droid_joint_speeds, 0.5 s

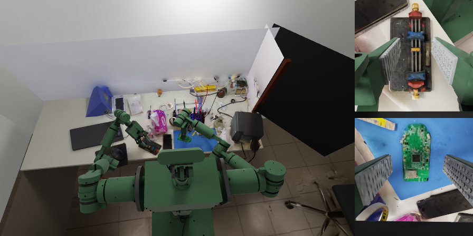R joints 153 -120 41 38 32 -99 -13, 454 -61 70, 0 1 -100, -92 38 0, 67. L joints -121 -83 121 -90 -52 109 78, 401 230 90, -25 -39 -89, -85 53 0, 43. Camera -158 12 1395, 50 -1 -86, -6 -100 -2

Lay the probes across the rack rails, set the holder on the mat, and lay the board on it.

[-0.07, -0.07, -0.09, -0.36, -0.02, 0.34, -0.09, 0.20, 0.00, 0.00, 0.00, 0.00, 0.00, 0.00, 0.00, 0.50]
